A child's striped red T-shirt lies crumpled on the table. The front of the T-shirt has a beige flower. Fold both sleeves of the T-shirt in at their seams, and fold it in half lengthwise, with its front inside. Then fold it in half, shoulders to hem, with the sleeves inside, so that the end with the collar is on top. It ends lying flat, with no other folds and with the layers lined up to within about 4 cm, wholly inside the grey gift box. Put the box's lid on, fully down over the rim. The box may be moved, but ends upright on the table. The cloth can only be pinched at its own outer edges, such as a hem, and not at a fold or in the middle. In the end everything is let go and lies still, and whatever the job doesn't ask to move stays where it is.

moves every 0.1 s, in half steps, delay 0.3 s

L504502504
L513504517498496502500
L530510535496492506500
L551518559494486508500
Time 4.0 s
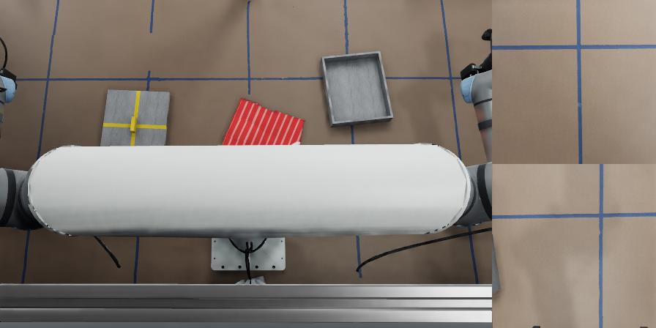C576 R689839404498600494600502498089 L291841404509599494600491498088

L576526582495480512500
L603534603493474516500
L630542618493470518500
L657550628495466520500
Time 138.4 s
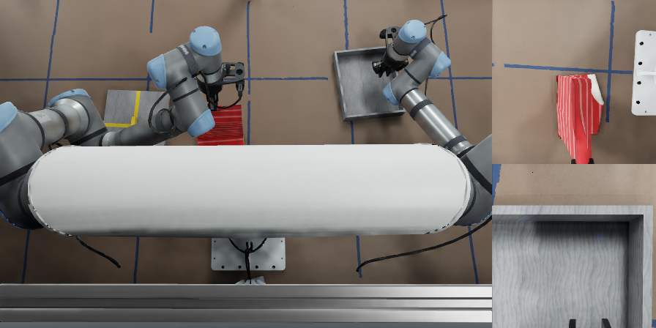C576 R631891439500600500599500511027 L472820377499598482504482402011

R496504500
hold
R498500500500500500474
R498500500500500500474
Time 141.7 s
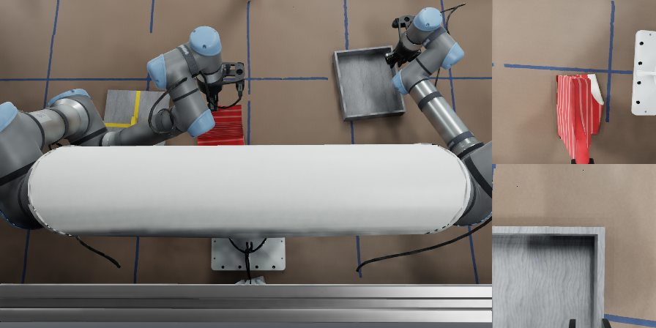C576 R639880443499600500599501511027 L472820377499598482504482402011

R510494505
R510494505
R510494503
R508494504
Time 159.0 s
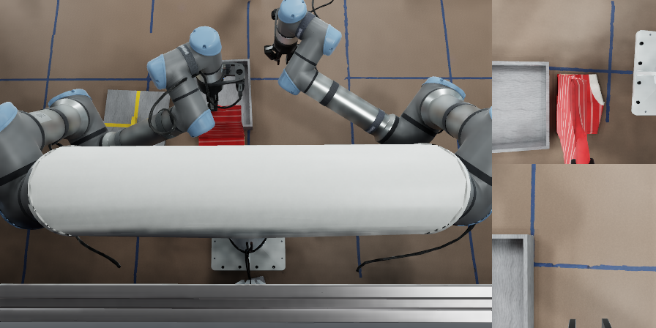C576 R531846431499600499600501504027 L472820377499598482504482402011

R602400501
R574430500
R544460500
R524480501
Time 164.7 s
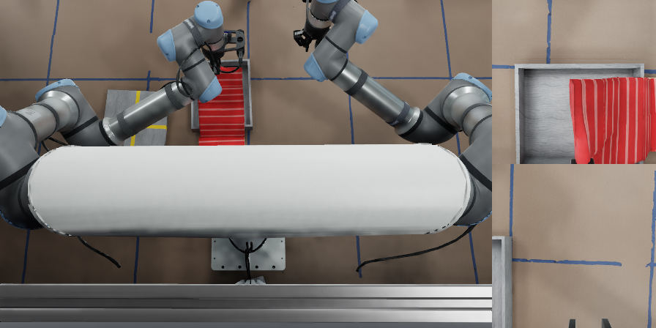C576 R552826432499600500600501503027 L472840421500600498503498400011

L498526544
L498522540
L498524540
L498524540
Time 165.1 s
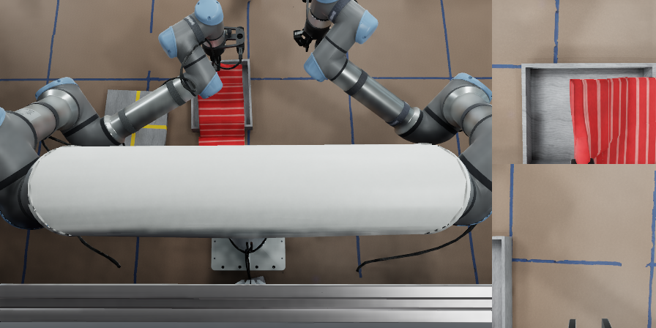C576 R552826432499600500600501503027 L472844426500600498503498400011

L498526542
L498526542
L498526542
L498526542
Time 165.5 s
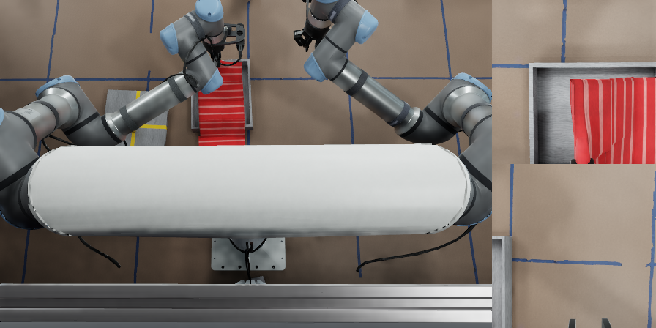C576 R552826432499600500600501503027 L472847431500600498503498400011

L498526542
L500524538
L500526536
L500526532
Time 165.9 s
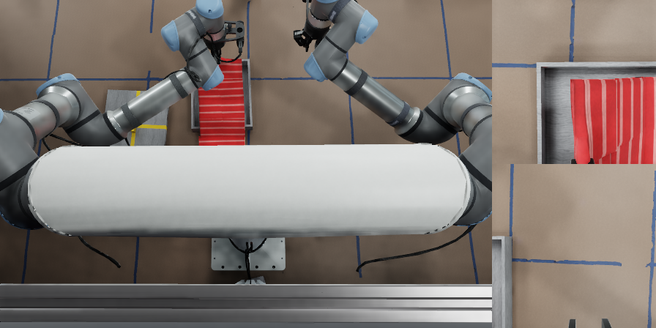C576 R552826432499600500600501503027 L471850435500600498503498400011

L499526528
L499526526
L499524522
L499522520
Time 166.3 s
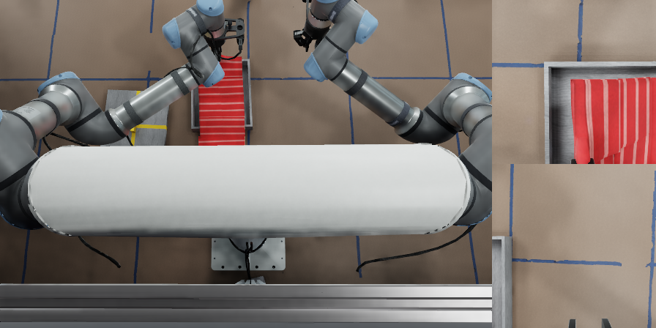C576 R552826432499600500600501503027 L472854440500600498503498400011

L499520520
L499518518
L499516516
L499516514
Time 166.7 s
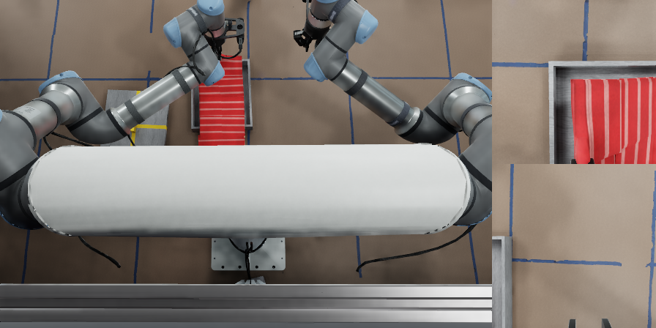C576 R552826432499600500600501503027 L471857442500600498503498400011

L499514514
L499512512
L499510510
L499508510
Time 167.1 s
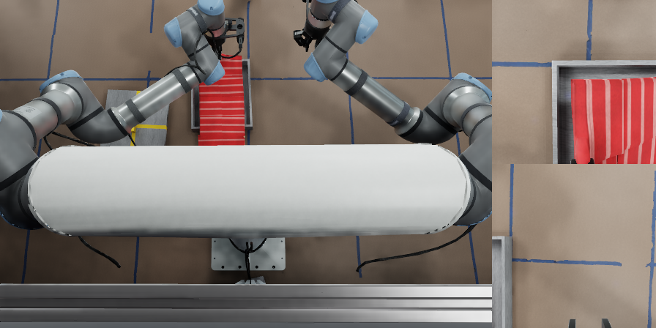C576 R552826432499600500600501503027 L471859443500600498503498400011

L500508508
L500508506
L500506506
L500506506
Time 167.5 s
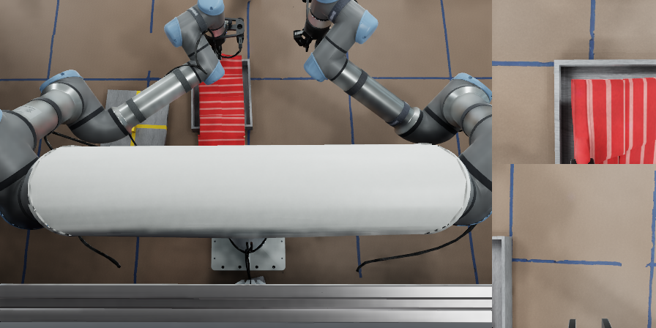C576 R552826432499600500600501503027 L471861444500600498503498400011

L500508504
L500508504
L500508504
L500508504
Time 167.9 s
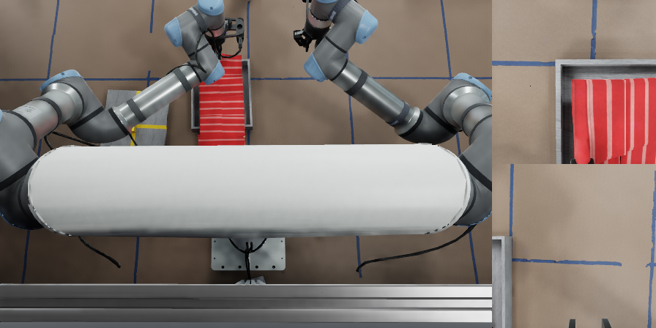C576 R552826432499600500600501503027 L471862445500600498503498400011

L502508502
L502508502
L502508502
L502508504
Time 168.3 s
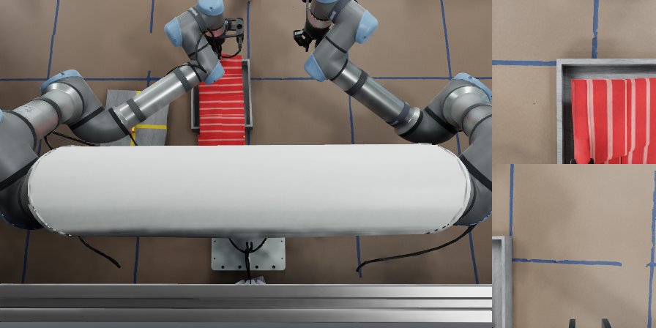C576 R552826432499600500600501503027 L471862446500600499503499400011

L502506502
L502504502
hold
hold
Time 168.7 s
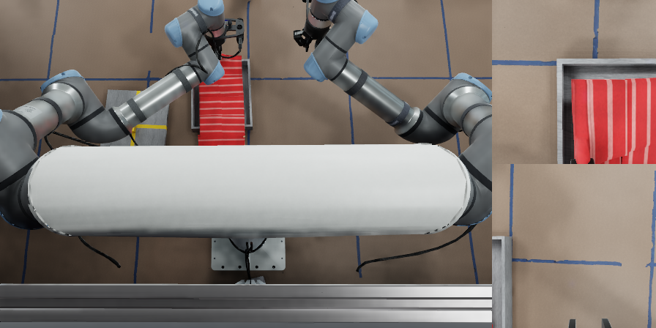C576 R552826432499600500600501503027 L471863446500600499503499400011

hold
L500512502502500500490
L500522502
L500534502
L498542502
L496548502
L494550502
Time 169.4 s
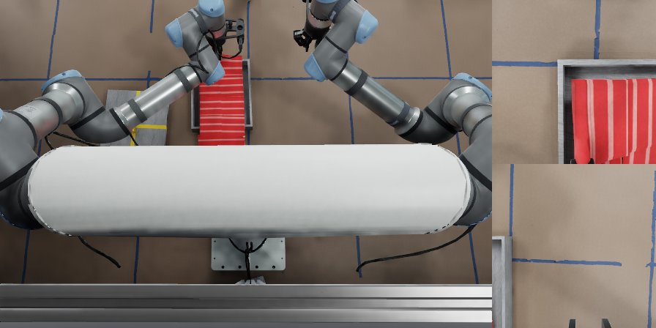C576 R552826432499600500600501503027 L472865446500600499503499400011

L494550502
L494546502
L494544502
L494540502502500502490
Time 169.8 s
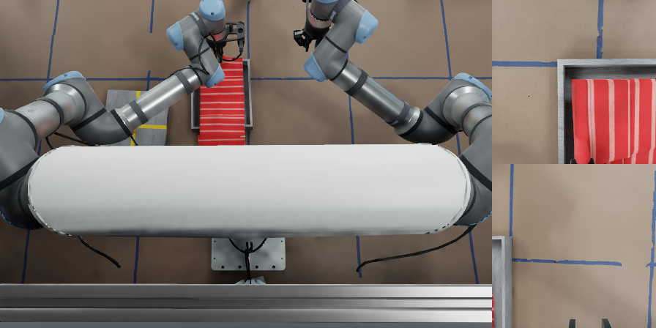C576 R552826432499600500600501503027 L472870447500600500503500400011

L496538502
L496534502
L496532502
L498528502
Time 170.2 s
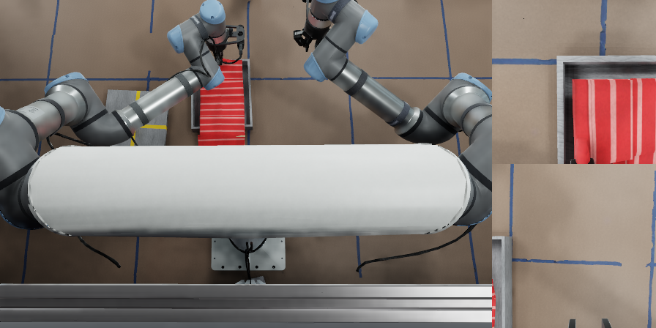C576 R552826432499600500600501503027 L471875447500600500503500400011

L498524502
L500522502
L500518502
L500518502
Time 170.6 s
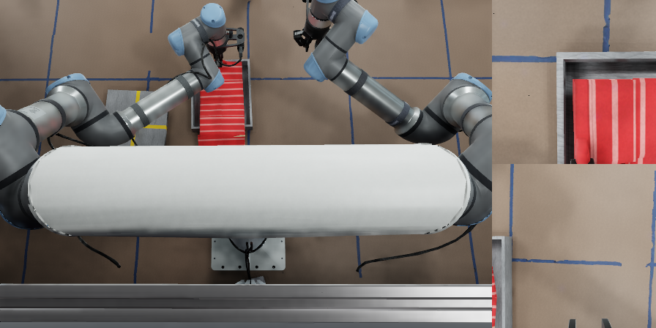C576 R552826432499600500600501503027 L471879447500600500503500400011

L500516500
L500514500
L500512500
L500508500
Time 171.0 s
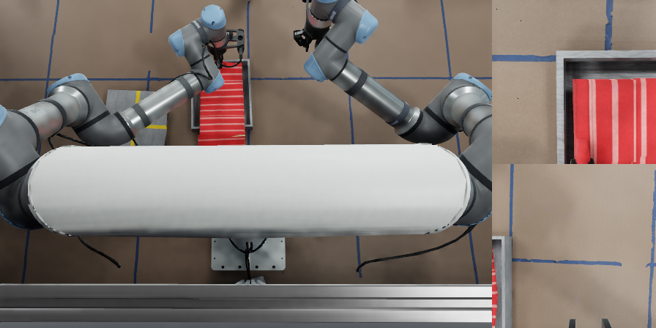C576 R552826432499600500600501503027 L471881447500600500503500400011

L500508500
L500508500
L498508500
L498508500
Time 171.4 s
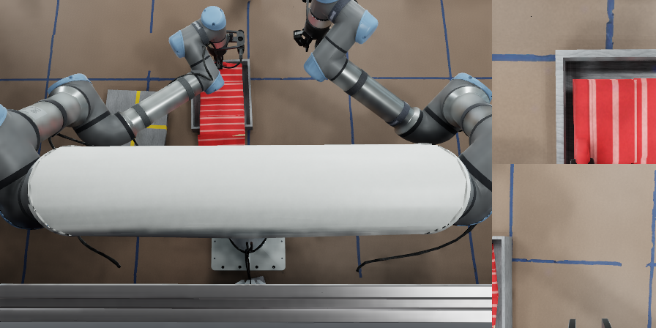C576 R552826432499600500600501503027 L471883447500600500503500400011

L498508502
L500508502
L500508502
L500508500
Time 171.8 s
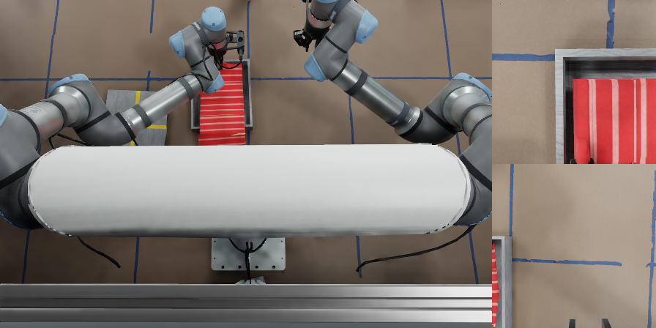C576 R552826432499600500600501503027 L471884447500600500503500400011

L500508500
L500508500
L500508500
L500506500
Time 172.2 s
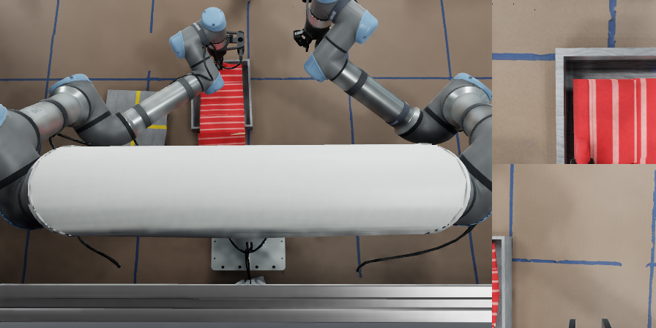C576 R552826432499600500600501503027 L471885448500600500503500400011

L500504500
hold
hold
hold
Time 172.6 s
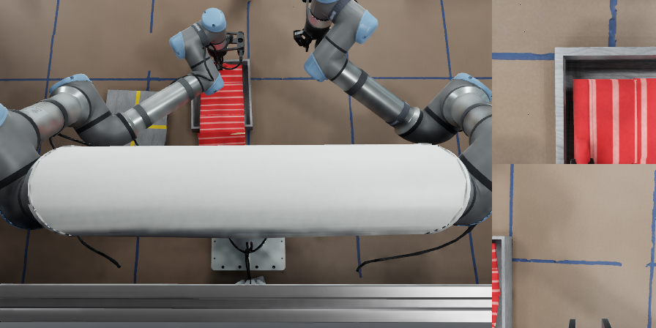C576 R552826432499600500600501503027 L471886448500600500503500400011

hold
L500500500500500500519
L500500500500500500519
L500500500500500500519
L500500500500500500519
L500500500500500500512
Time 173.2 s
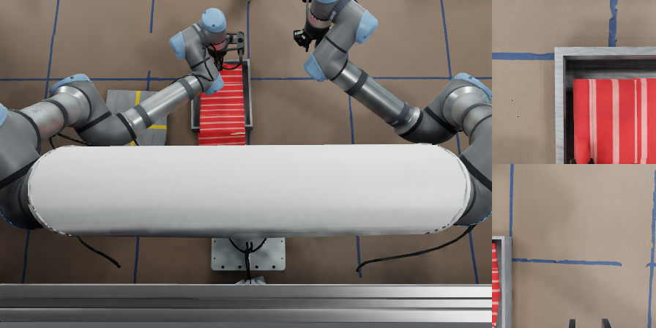C576 R552826432499600500600501503027 L471886448500600500503500400011

hold
hold
hold
hold
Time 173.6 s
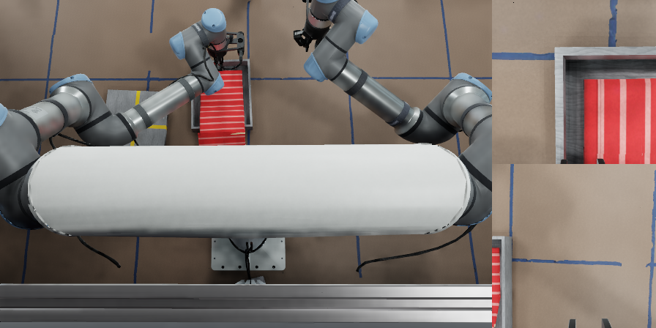C576 R552826432499600500600501503027 L471886448500600500503500400030

hold
hold
hold
hold
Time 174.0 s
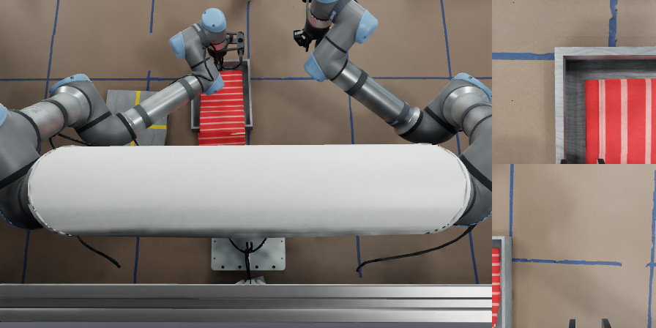C576 R552826432499600500600501503027 L471886448500600500503500400030

hold
L500452500
L500406500
L500358500
L494330502
L492362500
L492402500
L494444500
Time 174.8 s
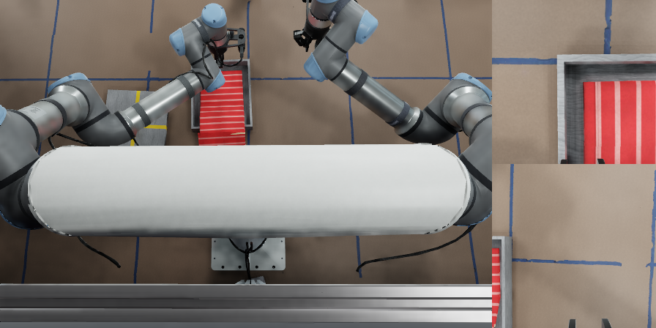C576 R552826432499600500600501503027 L472877447500600500503500400030

L494472500
L494486500
L496494502
L496500502
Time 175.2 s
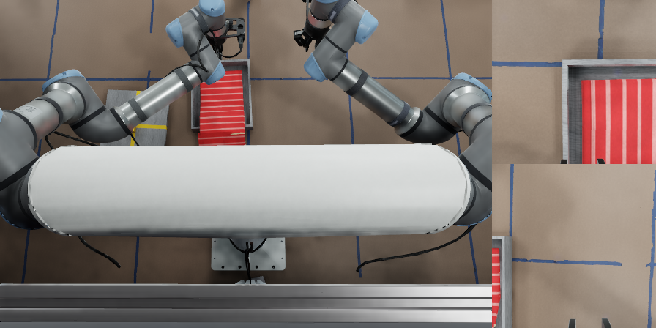C576 R552826432499600500600501503027 L471863447500600500503500400030

L498504502
L498504500
L500506500
L500504500
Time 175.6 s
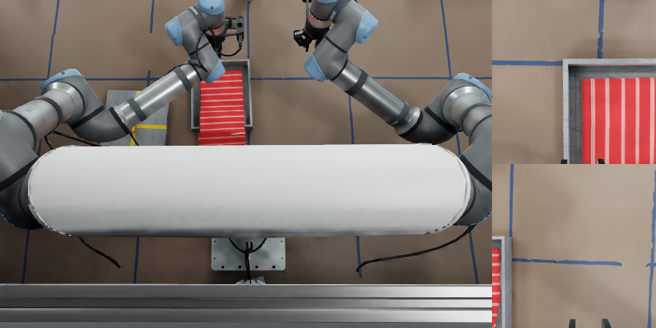C576 R552826432499600500600501503027 L471862447500600500503500400030

L500504500
hold
hold
hold
hold
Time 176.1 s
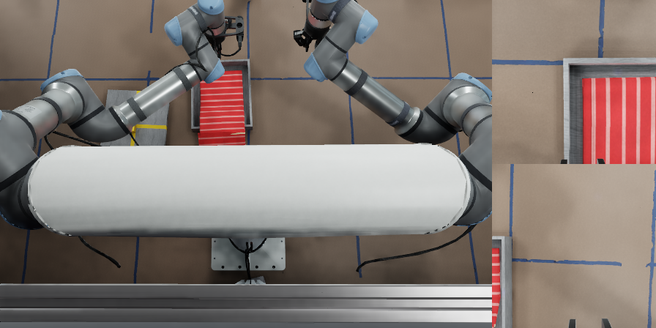C576 R552826432499600500600501503027 L471862448500600501503501400030

hold
L507508484
L519526441500496502500
L538548378500490502500
L554570305500484504500
L562582232500480504500
L548566273500482504500
L544558233500480502500
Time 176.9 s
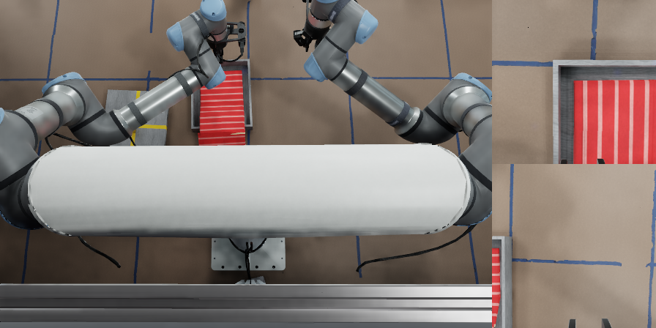C576 R552826432499600500600501503027 L473865441499600500505500400030

L528538302500484502500
L524530260500482500500
L516518229500478498500
L511510277500482498500
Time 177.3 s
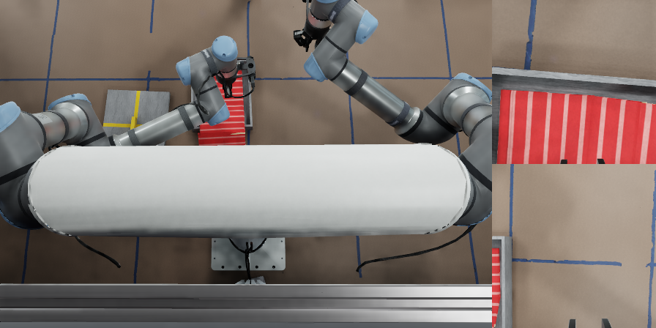C576 R552826432499600500600501503027 L479875412497600500512501401030

L502498262500480496500
L492486270500480496500
L485476284500480494500
L485474325500484496500
